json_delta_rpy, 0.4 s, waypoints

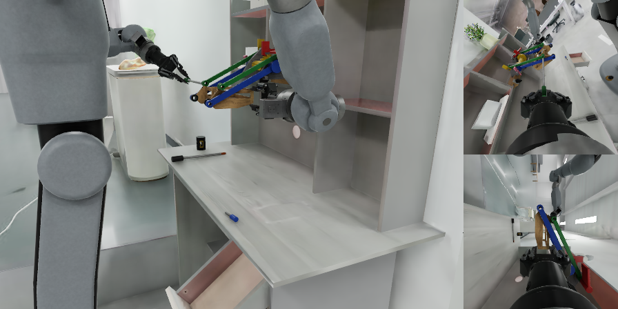R 470 10 285, -1 100 -1, 3 2 100, 41. L 383 341 312, 50 -72 -49, -70 0 -72, 15. Camera 25 -881 410, 38 88 -28, 92 -40 0

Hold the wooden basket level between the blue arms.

{"right": {"position": {"x": 0.1, "y": 0.0, "z": -0.1}, "grip": 0.00}, "left": {"position": {"x": -0.5, "y": -12.2, "z": -0.1}, "rotation": {"roll": -0.1, "pitch": 0.0, "yaw": 0.1}, "grip": 0.00}}
